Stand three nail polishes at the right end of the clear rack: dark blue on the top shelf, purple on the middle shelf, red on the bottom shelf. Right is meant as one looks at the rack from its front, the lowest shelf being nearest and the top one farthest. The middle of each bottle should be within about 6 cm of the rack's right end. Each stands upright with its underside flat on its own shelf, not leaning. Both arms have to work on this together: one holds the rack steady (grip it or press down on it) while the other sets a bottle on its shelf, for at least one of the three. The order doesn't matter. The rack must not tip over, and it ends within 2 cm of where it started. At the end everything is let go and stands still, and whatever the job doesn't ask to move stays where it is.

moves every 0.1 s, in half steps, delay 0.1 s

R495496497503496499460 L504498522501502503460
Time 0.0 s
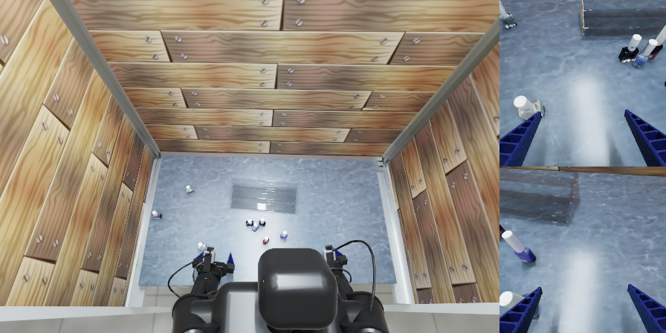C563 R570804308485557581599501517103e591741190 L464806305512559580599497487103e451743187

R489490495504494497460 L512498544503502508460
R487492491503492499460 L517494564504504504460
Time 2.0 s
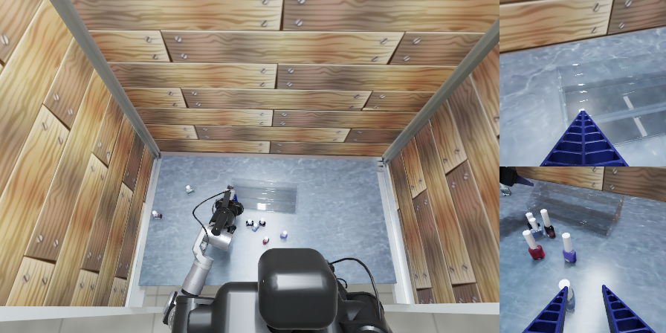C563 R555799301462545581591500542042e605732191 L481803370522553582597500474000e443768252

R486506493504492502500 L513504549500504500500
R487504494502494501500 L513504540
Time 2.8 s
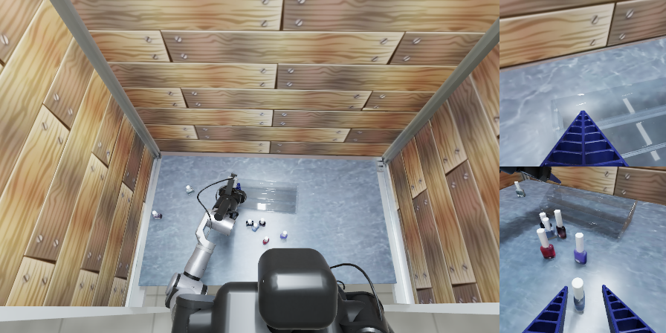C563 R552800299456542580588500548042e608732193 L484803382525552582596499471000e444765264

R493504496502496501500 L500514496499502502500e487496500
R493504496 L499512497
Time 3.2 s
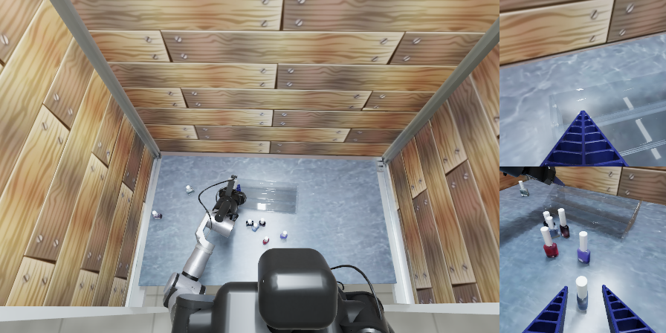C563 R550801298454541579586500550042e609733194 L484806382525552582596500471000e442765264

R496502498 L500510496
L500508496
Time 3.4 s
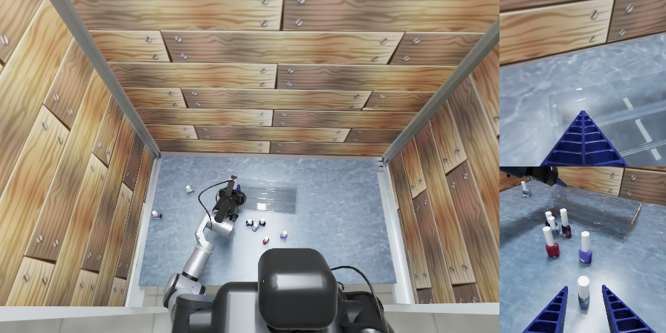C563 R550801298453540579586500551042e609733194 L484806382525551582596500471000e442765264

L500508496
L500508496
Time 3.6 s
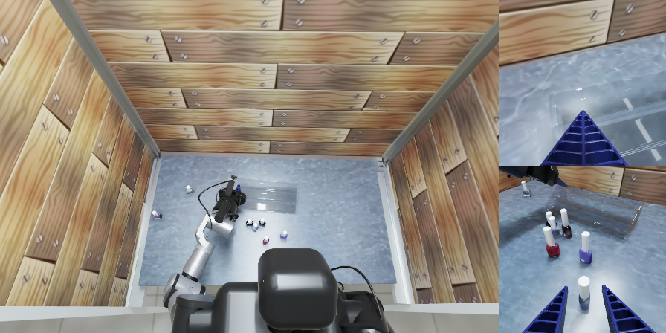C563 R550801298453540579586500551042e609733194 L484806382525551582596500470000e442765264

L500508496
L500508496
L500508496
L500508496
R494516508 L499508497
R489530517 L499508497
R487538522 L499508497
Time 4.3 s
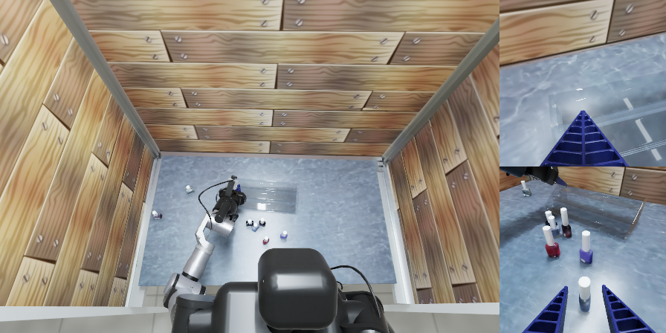C563 R549803299453540579586500551042e609735195 L484806382525551582596500470000e443765264

R487538522 L500508496
R488532519 L498508495
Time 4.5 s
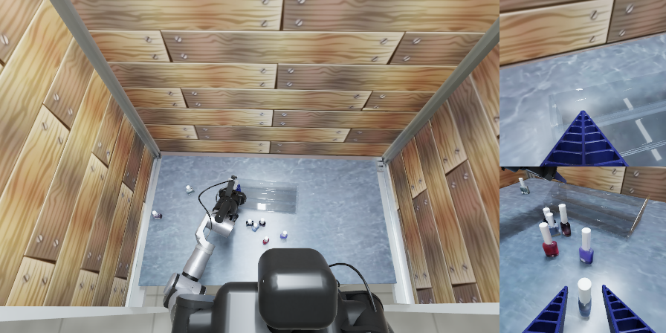C563 R547807302453540579586500551042e608739197 L484806382525551582596500470000e443765264

R491526513 L498508495
R495514506498498499466 L500508496
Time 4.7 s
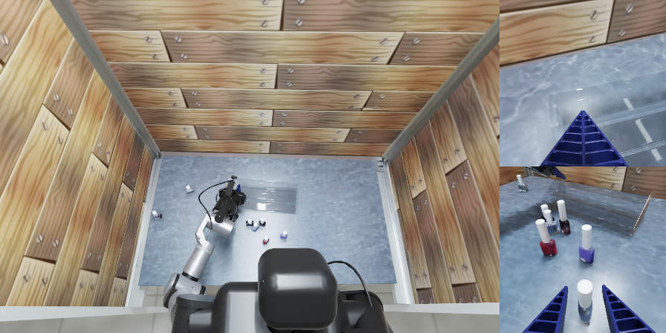C563 R546810303453540579586500551042e607742199 L484806382525551582596500470000e443765264

R499504502500498500466 L499508497
R500500500500500500479 L499508497
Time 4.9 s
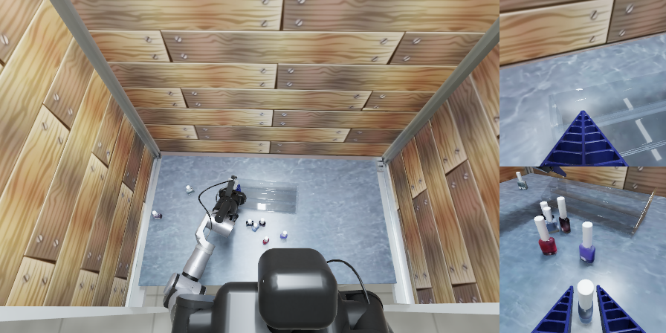C563 R546811304453541578586500552022e606743200 L484806382525551582596500470000e443765264

R500500500499500502493 L500508496
R500500500499500502494 L498508495
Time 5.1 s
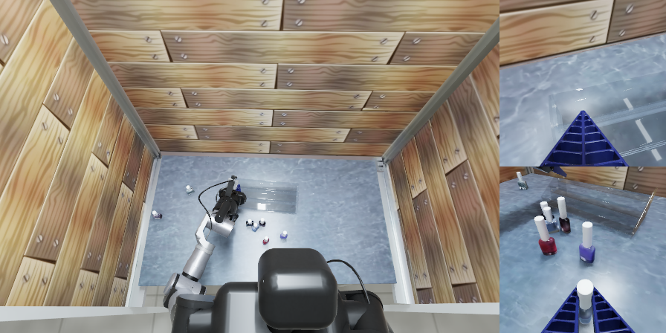C563 R546811304453541578585500552015e607743200 L484806382525551582596500470000e443765264

R500500500500500500494 L498508495
R499480502 L500508496
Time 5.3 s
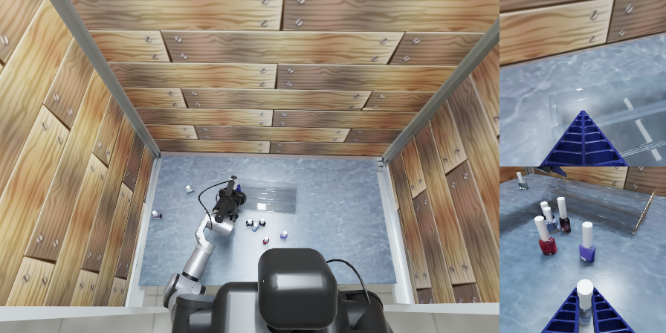C563 R546811304452541578585500552015e607743200 L484806382525551582596500470000e443765264

R500460504 L500508496
R500442518502496501490 L497508496
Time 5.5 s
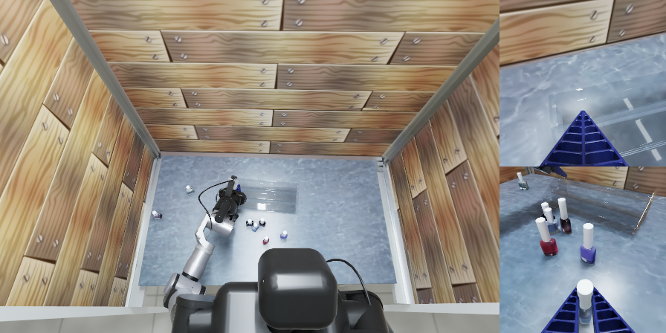C563 R546809304453541578585500552015e607742200 L484806382525551582596500470000e443765264

R500438527500492500490 L497508496
R500458522502494501490 L500508496
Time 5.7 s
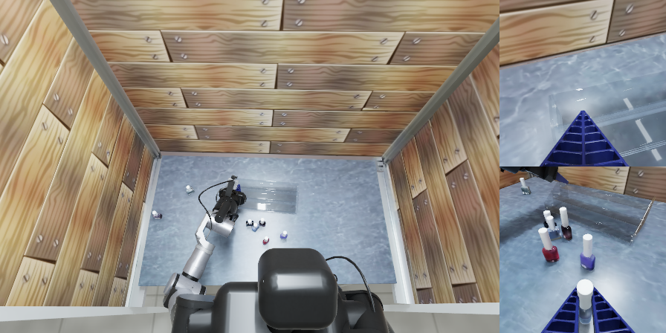C563 R546805305452541577585501553015e609741200 L484806382525551582596500470000e443765264

R501480512 L500508496
R502496501 L497508496
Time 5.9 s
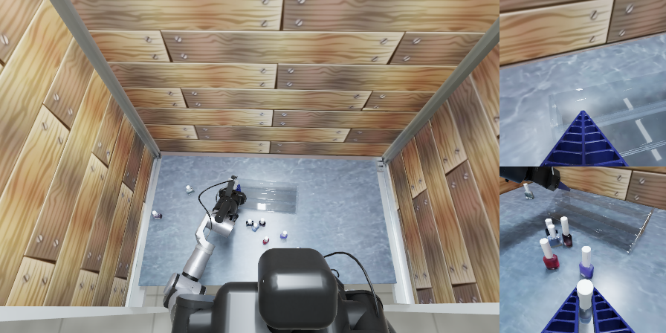C563 R545800307450541576583501555015e612740202 L484806382525551582596500470000e443765264

L497508496
L500508496
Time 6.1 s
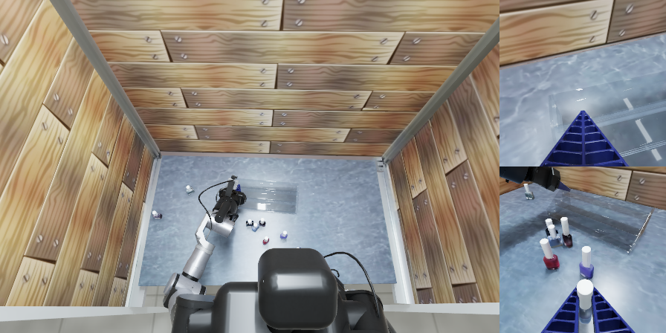C563 R545800307450541576583501555015e612740202 L484806382525551582596500470000e443765264

L500508496
L497508496
L497508496
L500508496
L500508496
R500480531501496498490 L497508496
R499458560501492498490 L497508496
R497454577504490500490 L498508495
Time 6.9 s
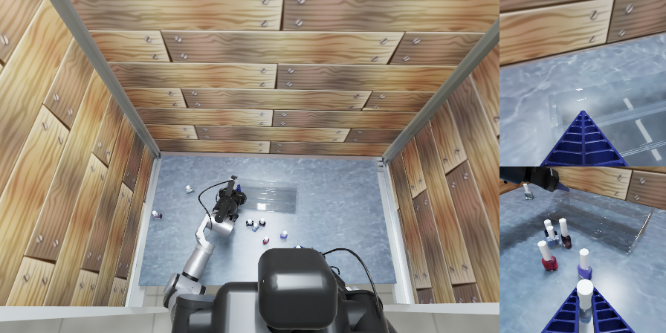C563 R546798311449542575583501556015e615741206 L484806382525551582596500470000e443765264

R496470574503490499490 L498508495
R499480573501492498490 L497508496
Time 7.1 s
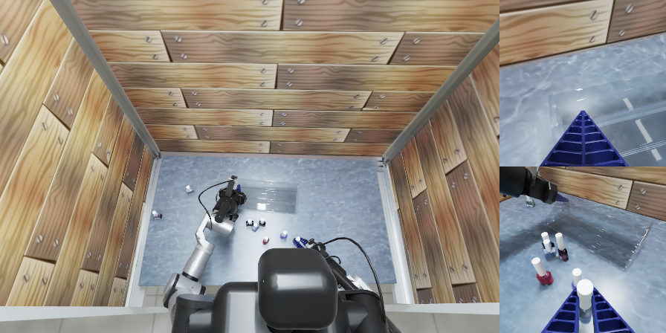C563 R545793318446541573581501559015e619743214 L484806382525551582596500470000e443765264

R501488547 L497508496
R501488547501494498490 L497508496
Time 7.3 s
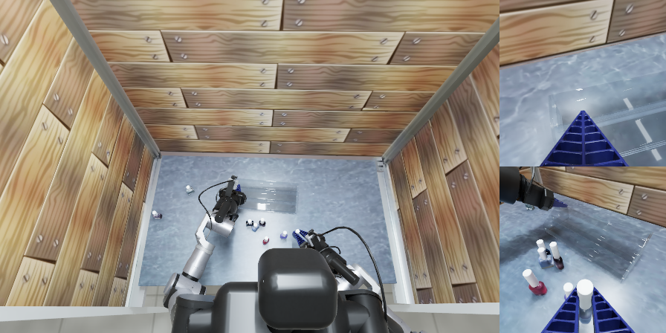C563 R545791325444540572579501561015e622745222 L484806382525551582596500470000e443765264

R502488559499492497490 L499508497
R499480573504490497490 L499508497
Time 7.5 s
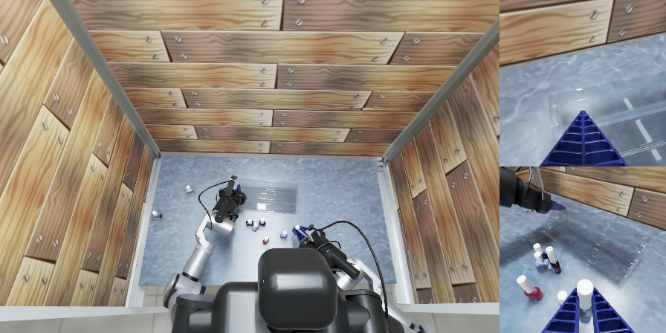C563 R545791327443541571578501562015e624745226 L484806382525551582596500470000e443765264

R499490547501494498490 L497508496
R501490547500494500490 L498508495
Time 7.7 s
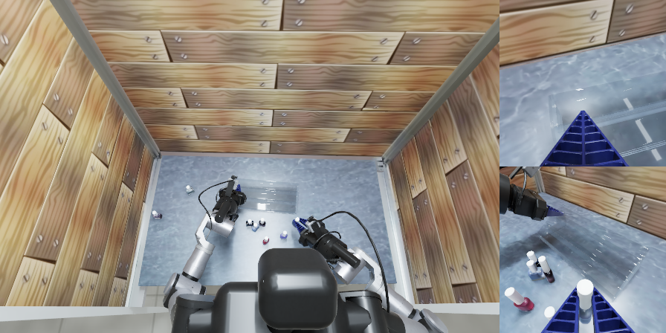C563 R545788336440540569576500565015e627744237 L484806382525551582596500470000e443765264

R500488558498492499490 L498508495
R501480574502492496490 L497508496
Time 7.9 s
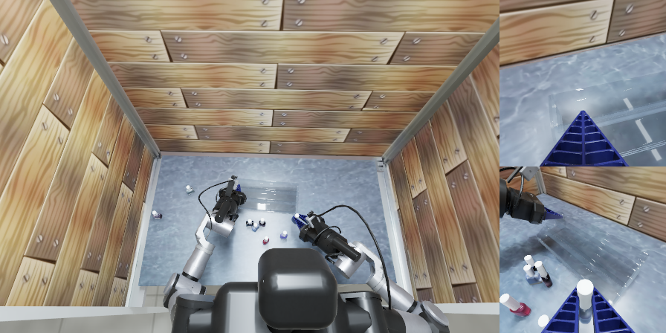C563 R545787339439541568575501566015e628743241 L484806382525551582596500470000e443765264

R498490548501494498490 L497508496
R500490549501494498490 L498508495
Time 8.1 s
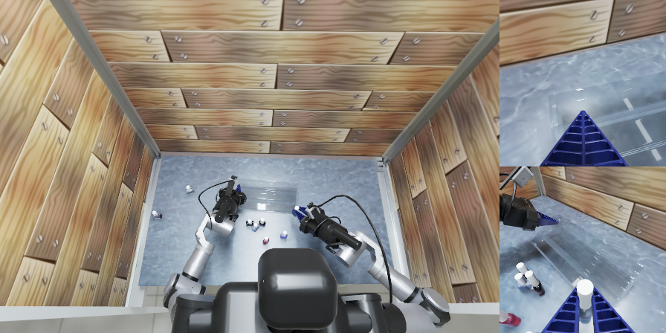C563 R545785347437541566573500569015e630740251 L484806382525551582596500470000e443765264

R500488558501492498490 L498508495
R501480574503490499490 L497508496
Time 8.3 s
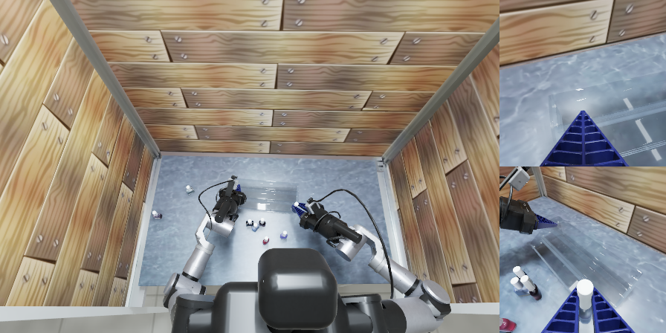C563 R544784352435541564571501571015e631737258 L484806382525551582596500470000e443765264

R503492548 L497508496
R505490552502496496490 L497508496
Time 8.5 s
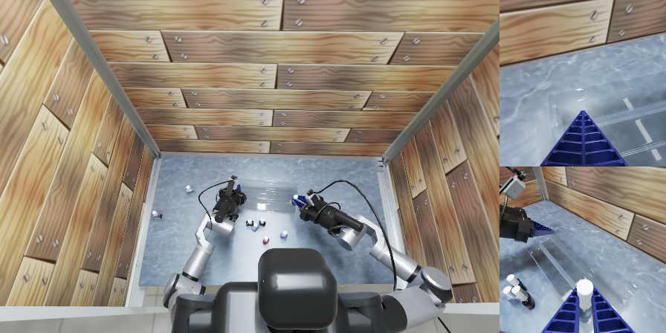C563 R544781358433540563569501573015e632732266 L484806382525551582596500470000e443765264

R500490558499492497490 L497508496
R503482571502492496490 L497508496
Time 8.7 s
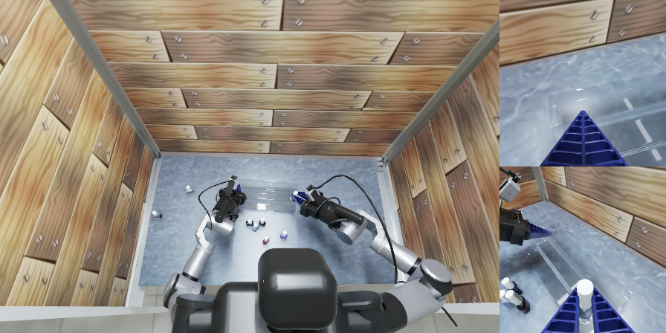C563 R544780363431540561567501574015e631727271 L484806382525551582596500470000e443765264

R507492548 L497508496
R504496524 L497508496
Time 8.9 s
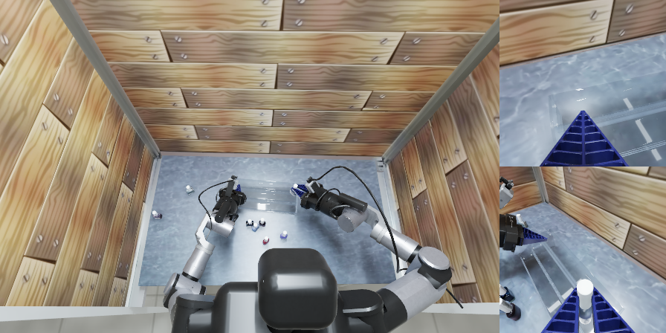C563 R544779368430540559565500576015e630723277 L484806382525551582596500470000e443765264

R499506538500494500490 L497508496
R498508566502490501490 L497508496
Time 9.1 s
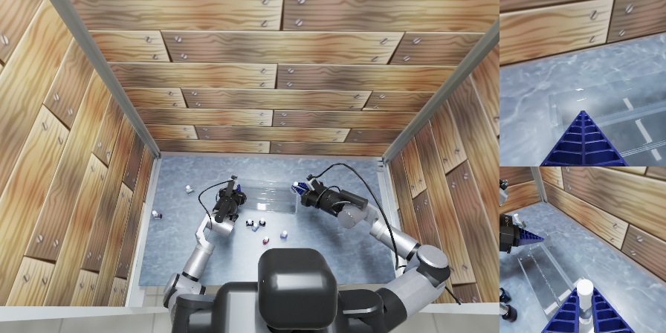C563 R544779371430541558564500577015e628724279 L484806382525551582596500470000e443765264

R505510567499494502490 L497508496
R508532538499498502490 L497508496
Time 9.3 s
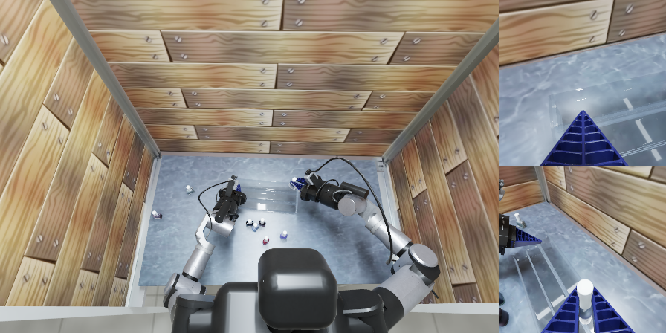C563 R543780376428541556561499579015e625729281 L484806382525551582596500470000e443765264

R503546513500496500490 L497508496
R503556499 L497508496
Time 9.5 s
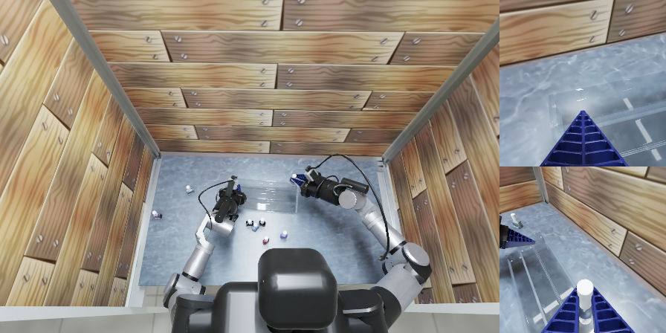C563 R544783380427540555559499581015e620734283 L484806382525551582596500470000e443765264

R503542504500498500490e466548492 L497508496
R502534501500496500490e464550491 L497508496
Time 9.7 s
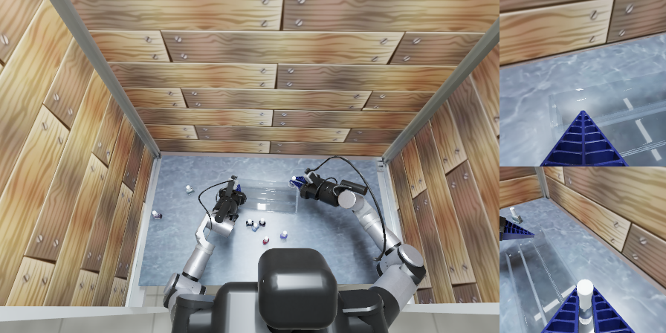C563 R544788380426541553558499581015e618738283 L484806382525551582596500470000e443765264

R504526502 L497508496
R504520504 L497508496
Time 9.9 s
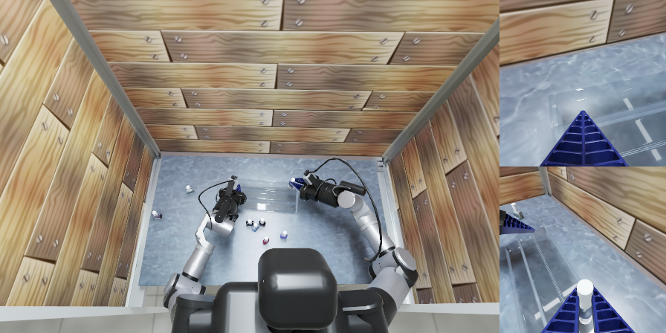C563 R544791380425541552557499582015e614743281 L484806382525551582596500470000e443765264

R502518501 L497508496
R502514501 L497508496
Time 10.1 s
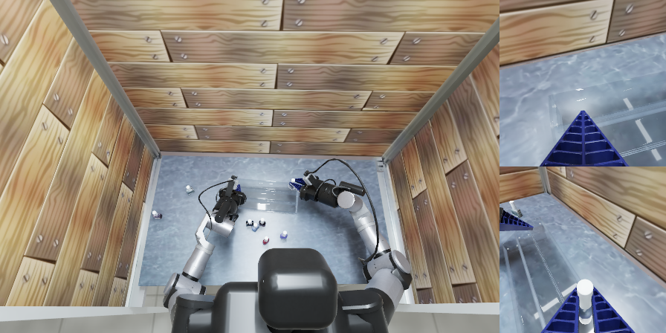C563 R544793380425541552557499582015e612746281 L484806382525551582596500470000e443765264

R502514501 L497508496
R500514500 L497508496
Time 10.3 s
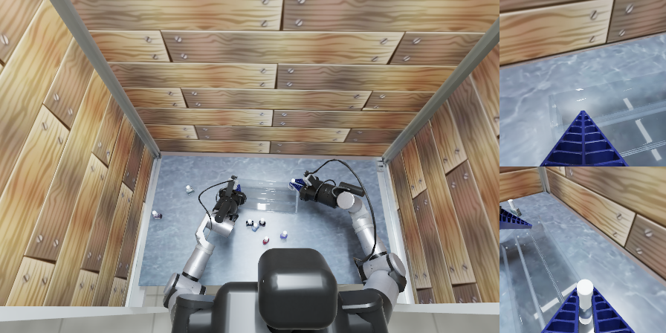C563 R544794380426541553558499582015e608750279 L484806382525551582596500470000e443765264

R500514500 L497508496
R500514500 L497508496
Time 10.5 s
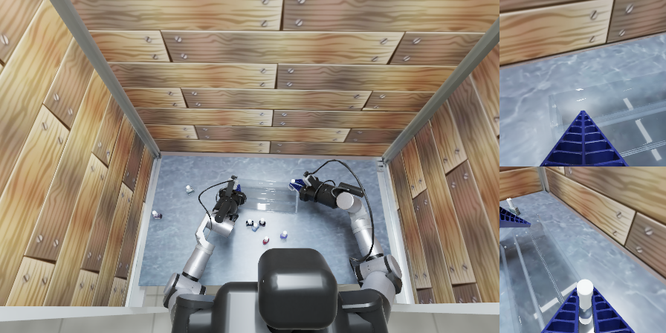C563 R544795380426541553558499581015e606752279 L484806382525551582596500470000e443765264

R500510500 L497508496
R501506498 L497508496
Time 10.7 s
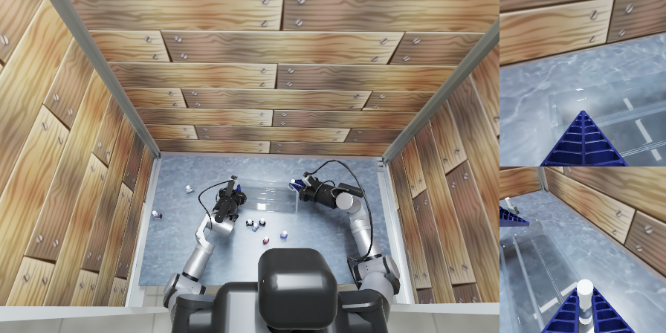C563 R544796381426541553558499581015e605752279 L484806382525551582596500470000e443765264

R501504498 L497508496
R501504498 L497508496
R501504498 L497508496
R501504498 L497508496
R501504498 L497508496
R501504498 L497508496
R499504497500500500518 L497508496
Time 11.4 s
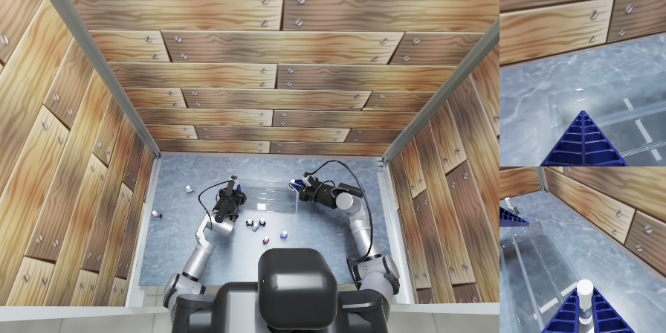C563 R544796381426541553558499581015e605752279 L484806382525551582596500470000e443765264

R499504497500500500518 L497508496
R500502500500500500513 L497508496
